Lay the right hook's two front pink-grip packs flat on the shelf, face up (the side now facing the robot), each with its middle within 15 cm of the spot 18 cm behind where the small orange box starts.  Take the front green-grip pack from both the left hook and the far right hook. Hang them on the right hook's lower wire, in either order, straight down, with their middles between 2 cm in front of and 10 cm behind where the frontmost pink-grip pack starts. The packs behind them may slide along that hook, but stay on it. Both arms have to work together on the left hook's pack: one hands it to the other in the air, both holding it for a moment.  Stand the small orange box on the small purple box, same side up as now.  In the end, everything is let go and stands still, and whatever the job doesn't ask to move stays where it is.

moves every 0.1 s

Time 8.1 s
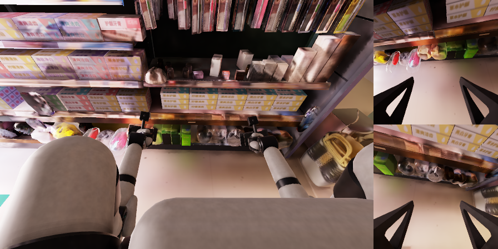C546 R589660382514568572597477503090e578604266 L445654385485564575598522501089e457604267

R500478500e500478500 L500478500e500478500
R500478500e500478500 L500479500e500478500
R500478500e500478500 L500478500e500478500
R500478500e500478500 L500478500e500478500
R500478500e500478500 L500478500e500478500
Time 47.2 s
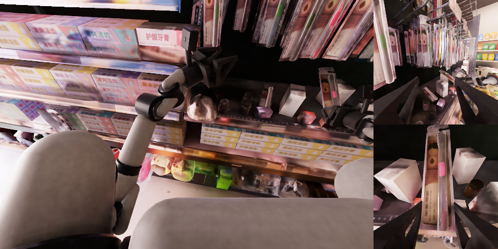C546 R639598365512543589599502485054e603593245 L528543358585468542544500410070e451602269

R518502553483502500490e524462567
R516503549485501500490
R512508540487501501490
R507512532488500502490
R506513525490500502490
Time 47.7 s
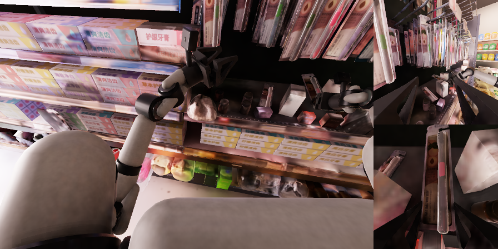C546 R645607385514566574599499483054e609575272 L528543358585468542544500410070e451602269

R504516521490500503490
R502512516491500503490
R497511513493499503490
R497508509494499502490
R498509507494499502490
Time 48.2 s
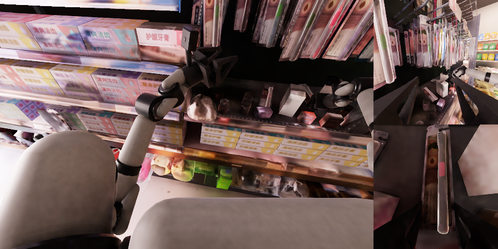C546 R647615389513578561598498482054e605564285 L528543358585468542544500410070e451602269

R496505506497499502516
R496498506500499502516
R496499504501499501513
R497500503
R497501502
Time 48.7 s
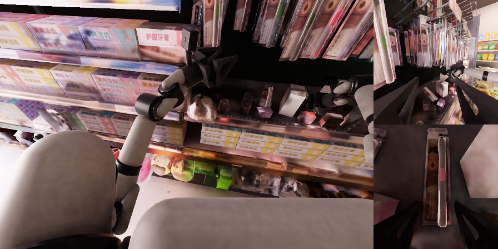C546 R647615390512579560598499482068e603561289 L528543358585468542544500410070e451602269

R497501502
R498501502
R498501501
R498502500
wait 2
R499490496504500499500
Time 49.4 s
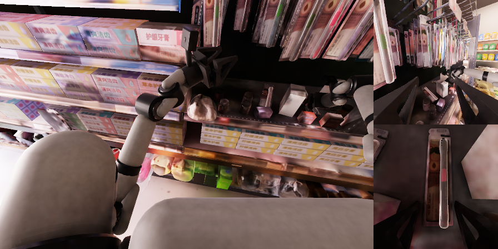C546 R645615391510578561599500484068e604562287 L528543358585468542544500410070e451602269

R498478492509500499500
R500474480510502497500
R504477469509503496500
R493485462508502497500
R487490458507503498500
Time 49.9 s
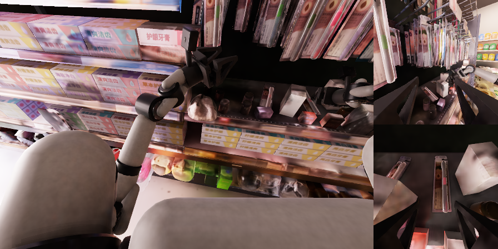C546 R642598382513563577598501482068e609577269 L528543358585468542544500410070e451602269

R479499455503504498496
R472505456500504499500
R469511460498503501494
R472513463498503501500e470537482
R477511468e470533485
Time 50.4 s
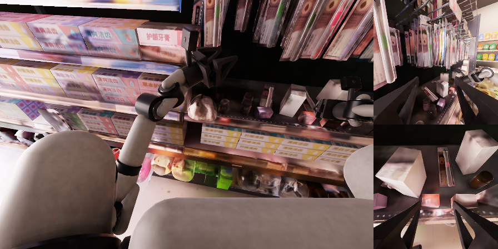C546 R630598362519561577597499477061e602593255 L528543358585468542544500410070e451602269

R476512473
R486511484
R498506492
R502501498
R503501498
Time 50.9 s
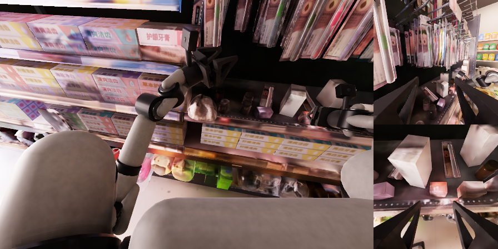C546 R624601357518561577597500477061e596599250 L528543358585468542544500410070e451602269

R503501498
R502501498
R502500499
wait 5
R501509502
R503517504
R505520507
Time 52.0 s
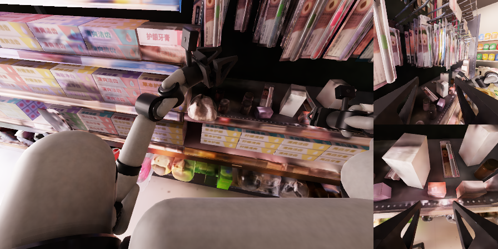C546 R626604358519561577597500476061e596599251 L528543358585468542544500410070e451602269

R505522508
R504514513
R503509516e497501512
R503504519e496501516
R502503521
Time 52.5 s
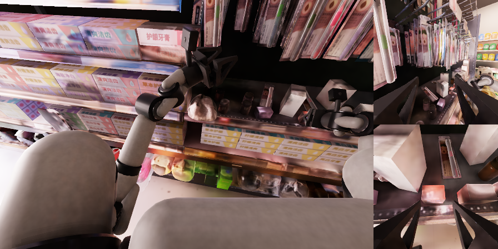C546 R628609364520562576597498475061e596598254 L528543358585468542544500410070e451602269

R500506517
R502505514
R501501510
R500501507
R499501504501498500495e495504504
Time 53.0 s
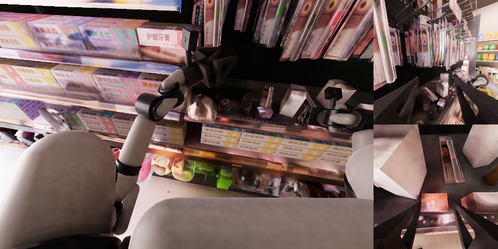C546 R629611368520562576597499476060e596597257 L528543358585468542544500410070e451602269

R499502504501498501495e494504503
R497502502501499501492
R498500501500499501492
R498501501500499501492
R499501501500499500492
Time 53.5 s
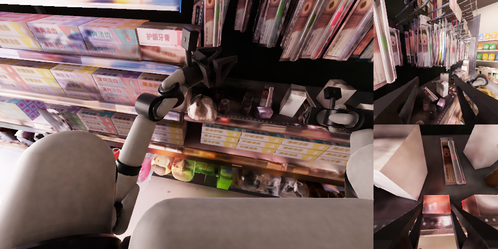C546 R629611369519562576597499477046e595598258 L528543358585468542544500410070e451602269

R499501501500500500492
R499501501500500500492
R500501500500500500492
R500501500500500500492
R500501500500500500495
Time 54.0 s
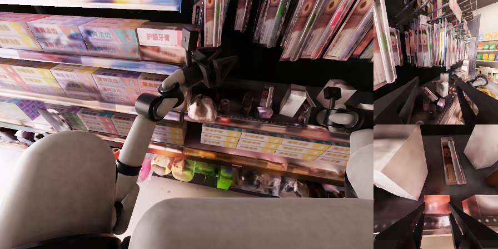C546 R629611369519562576597499477040e595598258 L528543358585468542544500410070e451602269

R499493499500500500495
R498486498500500500506
R491482490
R483480485
R476485485501498500500
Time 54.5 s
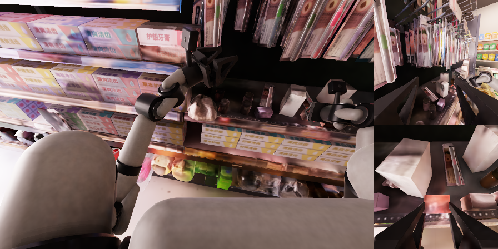C546 R625603366518561577598499478040e594599258 L528543358585468542544500410070e451602269

R472495486499496500500
R466495493499493500500
R462493500500491500500
R458494503500490500500
R457493504500489499500
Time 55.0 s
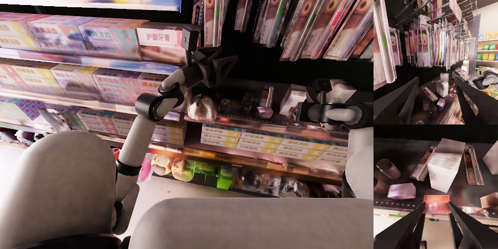C546 R607600364506562578600500492040e592601257 L528543358585468542544500410070e451602269

R458492504500489499500
R458491505500489499500
R475493503501494499500
R493496501
R502499499
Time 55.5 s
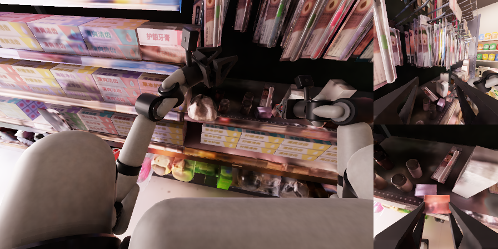C546 R593598366496562579600500504040e591601258 L528543358585468542544500410070e451602269

R502499499
R502499499
R502499499
hold
hold
hold
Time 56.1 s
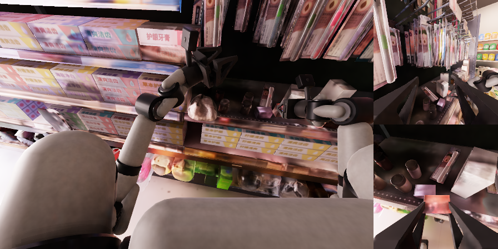C546 R593598366497561579600500504040e591600259 L528543358585468542544500410070e451602269

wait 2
R491502513
R482504525
R479505531
R485502529501501501500
R491504520
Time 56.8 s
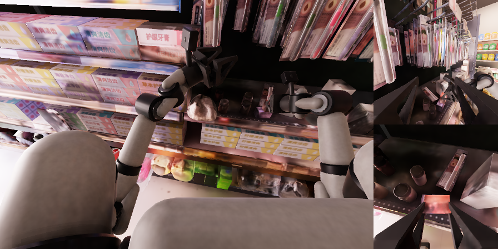C546 R586600376497562578600499504040e589599266 L528543358585468542544500410070e451602269

R495506512
R500508505
R500509503
R500507502500500500522e493505500
R500508501499500500522e492505500
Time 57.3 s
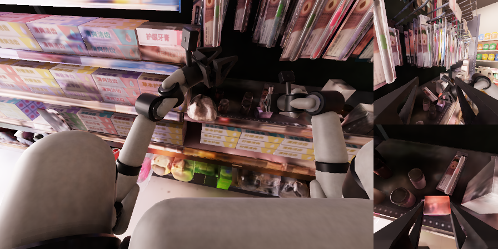C546 R586601378499561579600498503053e587600268 L528543358585468542544500410070e451602269

R497506500499499502515
R497505499
R497505499
R497506499
R499505499
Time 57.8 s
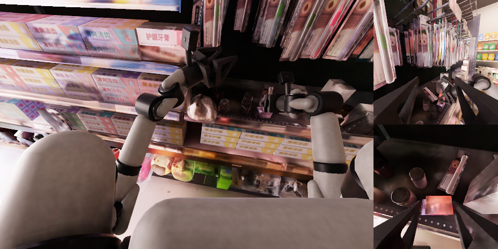C546 R585602378498561579600500503061e586600268 L528543358585468542544500410070e451602269

R500503500
hold
hold
R501497488
R503492476
R503489474505497501500
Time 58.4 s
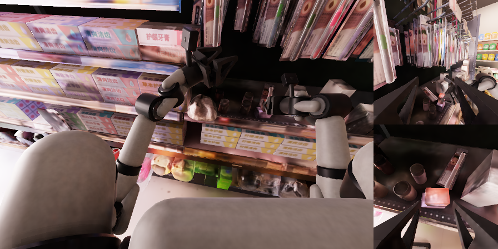C546 R586600372497561579600500504061e586602263 L528543358585468542544500410070e451602269

R501490478509495501500
R503490482515492502505
R503487486521488503505
R503488487523488503506
R499491486522489503500
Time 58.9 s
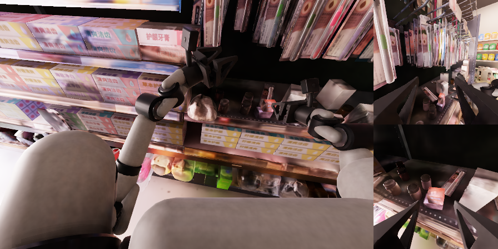C546 R588592365481532593598501520067e589605243 L528543358585468542544500410070e451602269

R496487487524490505500e495503459
R497484487525492505500e491503467
R497486487524495507500
R497485487524497508500
R494482488525497509500
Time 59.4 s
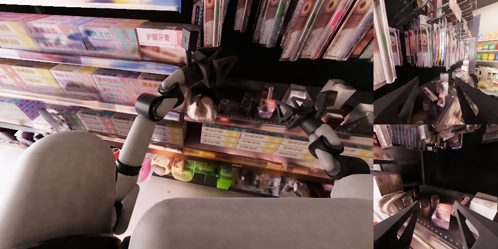C546 R585582359468486594595499533068e582608230 L528543358585468542544500410070e451602269

R495481488525497509500
R493479488525498510500
R492476489525499510500
R491473490525500510500e482508513
R491470490526500510500e482507519
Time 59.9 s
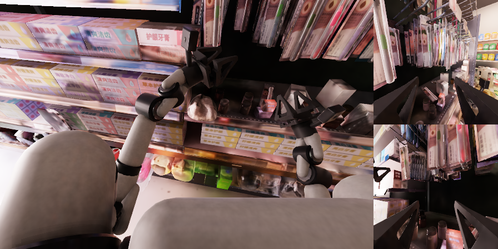C546 R580571353470444577593501536068e571612231 L528543358585468542544500410070e451602269

R494480494516500506500
R501492499506500503500
R504498500
R503499499
R502498499
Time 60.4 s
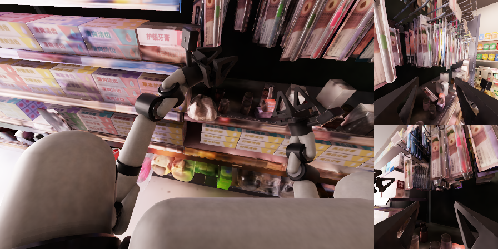C546 R579568353473435571593502537068e568613234 L528543358585468542544500410070e451602269

R502498499
hold
hold
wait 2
R501494500e500494500 L500493500e500493500
R501487500e500487500 L500486500e500487500
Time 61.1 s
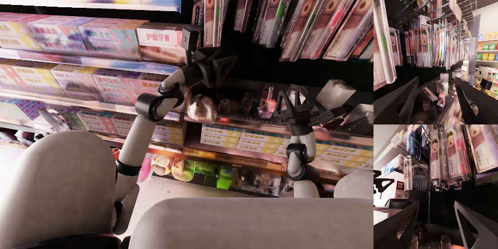C546 R580567353473435571593502536068e568612235 L528542358585468542544500410070e451601269

R500480500e500481500 L499481500e500481500
R499477499e500479500 L499479500e500479500
R499477499e500478500 L500478500e500478500
R499477500e500478500 L500477500e500478500
R499477500e500478500 L499478500e500478500
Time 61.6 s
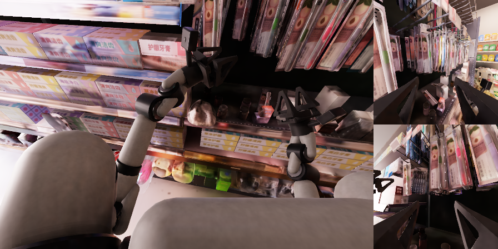C546 R579563354474435571594502535068e566609236 L527538360586468541543500410070e450598272

R499477499e500478500 L499478500e500478500
R499477499e500478499 L500478500e500478500
R499477499e500478500 L500477500e500478500
R499477499e499478499 L500478500e500478500
R499477499e499478500 L499478500e500478500
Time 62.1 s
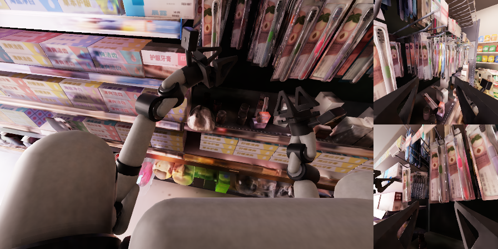C546 R583562354474435571593502536068e570608236 L531537360585468541544500410070e454597272

R499478500e500478500 L499478500e500478500
R499478500e500478499 L500478500e500478501
R499483500e500483499 L500483500e500483501
R499490499e500490499 L500490500e500490500
R499496500e500496499 L499496500e500496500
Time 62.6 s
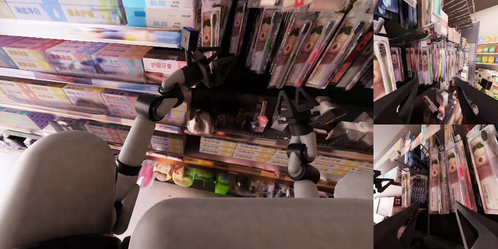C547 R582566349475435572594502534068e568612231 L530542356586468540542500409070e452601269

R499498500e499497499 L499497500e500497500
R499498500e499497499 L500498500e500498500
Re499498499 L500498500e500498500
L499498500
R499498500 L500498500
L500498500
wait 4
R496490513500508499500
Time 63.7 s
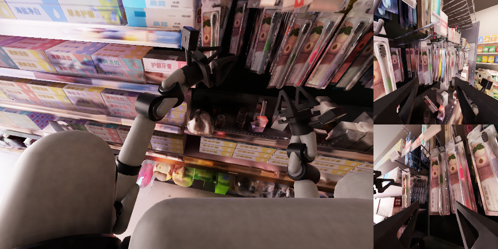C547 R582566349476435572595501532068e568612232 L530541356586468540542501409070e452601269

R492481526500516498500
R490471530502515499500
R494469528502511500500
R496476525501506500500
R496481522
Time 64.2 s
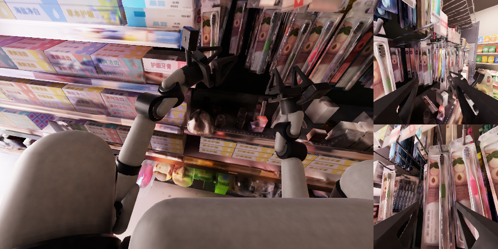C547 R578554362487434574599497515068e565612245 L530541356586468540542500409070e452601269

R500490516
R500496511
R500500507499500501470
R500502505499500501470
R500503503499500501482
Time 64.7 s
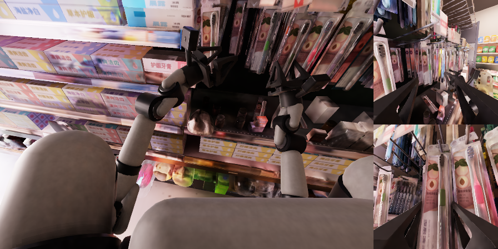C547 R578551365487434574599497515055e565612249 L530541356586468540542501409070e452601269

R501503503499501501484
R501503503499501501485
R501503503499500501485
R501503502
R500503502
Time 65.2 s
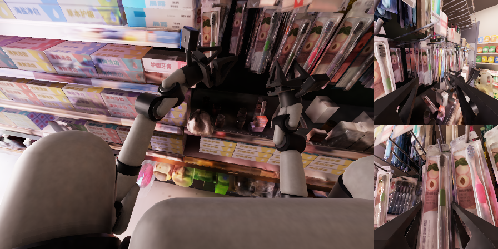C547 R578551365488434574599498514055e565612249 L530541356586468540542501409070e452601269

R500502501
hold
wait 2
R500498497499503500490
R499496493499505500490
R499496487499510500490
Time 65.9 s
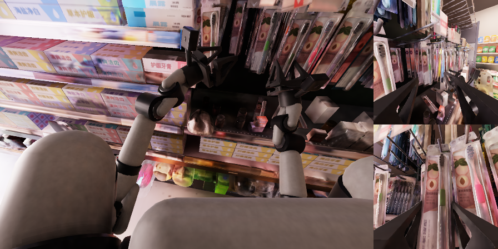C547 R578551364492435576600499509055e564612248 L530541356586468540542500409070e452601269

R498494483500513499490
R497495480500512499490
R498496480500511500490
R490499486501508500490
R482503493501505500490
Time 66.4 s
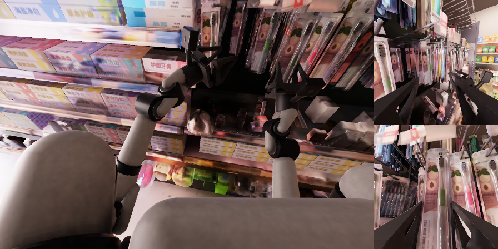C547 R576550357508435575600501490055e559613243 L530541356586468540542500409070e452601269

R475505499
R469507503499500497490
R467507506498497495490
R466505507498495494490
R467502507498495493490
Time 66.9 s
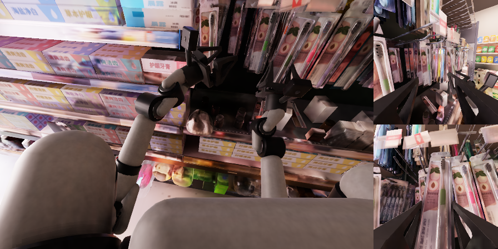C547 R571549357516433573599506484056e555613244 L530541356586468540542501409070e452601269

R467499508497494493490e488499502
R471500508497494492490e490499501
R474500507498493492490
R476500505498493492490
R476501505498493492490
R476501505498493492490
R476500505498493492490
R476500505498493492490
R476501505498493492490
R476500505498493492490
R476500505498493492490
R476500505498493492490
R476501505498493492490
R476501505498493492490
R500500500500500500490 B500500500
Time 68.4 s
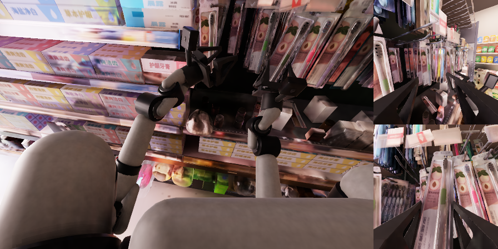C547 R569549357517434573598507483057e551613244 L530541356586468540542501409070e452601269

hold
hold
R497500500
R497500500
R498498498
R500497496
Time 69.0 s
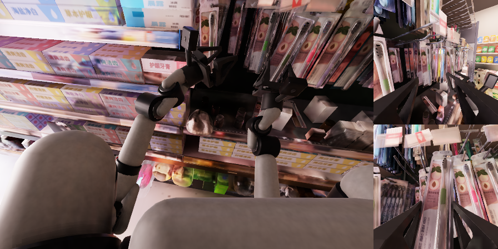C547 R569549357518434573598508483057e549613244 L530541356586468540542501409070e452601269

R500496493500497499490
R499495490500495499490
R499497488500492499490e499501486
R503494485501492501490e500500486
R505493489502496501490
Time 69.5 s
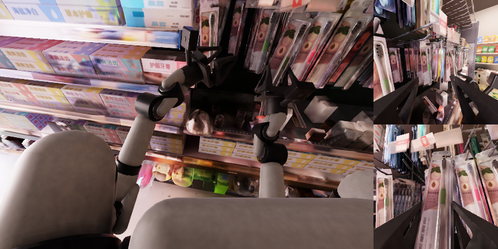C547 R568550354508436576600506494056e550614239 L530541356586468540542501409070e452601269

R504492494
R503493497
R503493497
R503493497
R503492497
R503494497
R502494497
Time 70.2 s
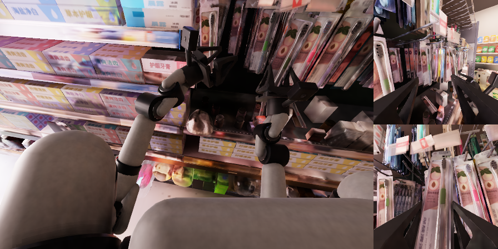C547 R568550353508435576600506495056e550614238 L530541356586468540542501409070e452601269

R501496499
R501498500
hold
hold
hold
R497501504503501496490
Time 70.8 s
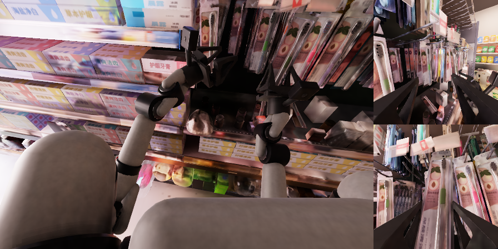C547 R568549353508434575600506494056e550614239 L530541356586468540542501409070e452601269

R493502508506501492490
R489506514506500489490
R488505513506499488490
R488502511505499491490
R488500509503500493490
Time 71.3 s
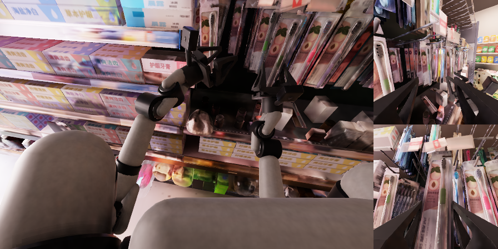C547 R565550357498426568599492493056e554613245 L530541356586468540542501409070e452601269

R487498507501500496490
R488497506
R492499504
R498502503
R500502502
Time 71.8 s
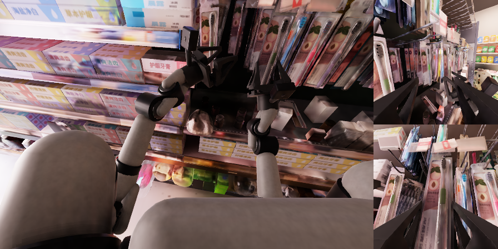C547 R561549359495426567599488494056e554613247 L530541356586468540542500409070e452601269

R500502502
R500502502
R500502502
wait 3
R499498502
R499496504
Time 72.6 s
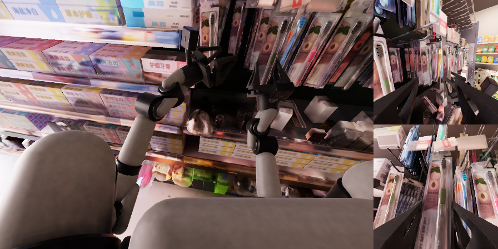C547 R561549359495426567599488494056e554613248 L530541356586468540542500409070e452601269

R499495505
R499494506
R500497507
R501498508
R502499509
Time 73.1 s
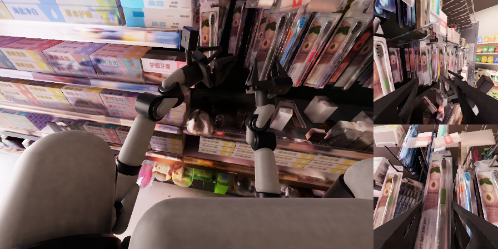C547 R560548363495426567599488494056e554612251 L530541356586468540542500409070e452601269

R502498509
R502498505
R502498501
R502499500
R502498500
R502499500
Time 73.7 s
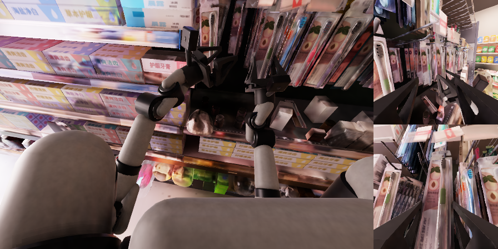C547 R560548365495427568599488494056e554612253 L530541356586468540542500409070e452601269

hold
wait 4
R501500505
R503503510
R503502515
R502500516
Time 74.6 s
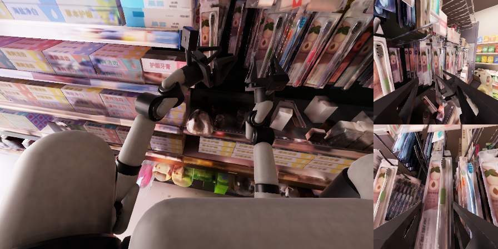C547 R562549369496427568599489493056e554611257 L530541356586468540542500409070e452601269

R502498517
R502498518
R502498519
R501497518
R500497510
